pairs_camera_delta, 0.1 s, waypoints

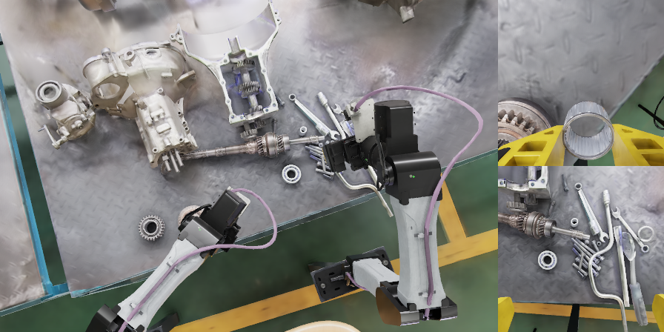R 219 -52 900, -17 -25 95, 93 -35 8, 94. L -65 151 1093, 12 3 99, 83 54 -12, 30. Camera 1187, 0 -21 -98

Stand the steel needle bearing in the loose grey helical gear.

R: position x=+0 y=+0 z=+0 | L: position x=-58 y=-2 z=-19 rotation rx=+0.4 ry=-1.1 rz=-6.1 grip=-10
